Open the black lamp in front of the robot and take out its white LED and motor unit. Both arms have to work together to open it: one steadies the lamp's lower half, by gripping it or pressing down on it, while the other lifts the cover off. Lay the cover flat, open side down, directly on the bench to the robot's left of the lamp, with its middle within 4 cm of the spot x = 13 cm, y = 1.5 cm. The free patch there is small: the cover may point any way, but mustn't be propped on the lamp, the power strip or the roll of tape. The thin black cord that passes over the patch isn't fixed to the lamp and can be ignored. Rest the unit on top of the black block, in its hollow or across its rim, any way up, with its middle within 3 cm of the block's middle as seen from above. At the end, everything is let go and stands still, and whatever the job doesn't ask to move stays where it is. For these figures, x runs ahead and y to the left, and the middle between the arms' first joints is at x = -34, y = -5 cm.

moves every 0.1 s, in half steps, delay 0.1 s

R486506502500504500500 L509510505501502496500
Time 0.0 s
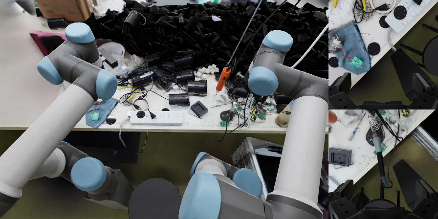C559 R584671367501600498572498431085 L437673377500600498567498426085

R473510502500508498500 L519520511503506492500
R441524506498516498500 L543544522507514481500
R418534507496522497500 L559562530507518475500
R387552517495530495500 L579586541511524465500
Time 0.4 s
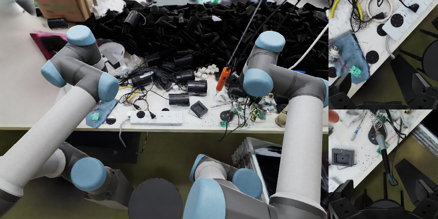C559 R578672368502600498567498426085 L442677380508600501563496422085

R374560521495534495500 L588596548511526461500
R355582541493538493500 L602610554514532455500
R347596554493542493500 L607614557514534454500
R343612574493544493500 L610620555514534454500
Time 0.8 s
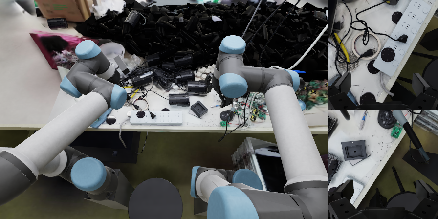C559 R555684374505600495549493413085 L459694389534594506546489412085

R346614582495544493500 L610622555515534452500
R361614590495540493500 L610626551512532453500
R377612592495538493500 L608628549512532455500
R411600589495532495500 L598622539511526463500
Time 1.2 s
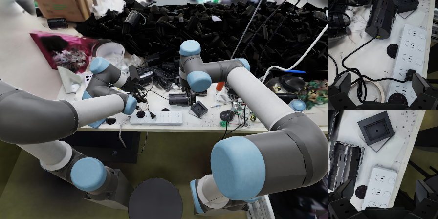C559 R528704389507599490524489404085 L480715400562579504522487403085

R434588584497530496500 L588614534510524469500
R458572573497520496500 L567592523507516479500
R463564564498514498500 L552572515504512484500
R476546543498506498500 L528544504501504492500
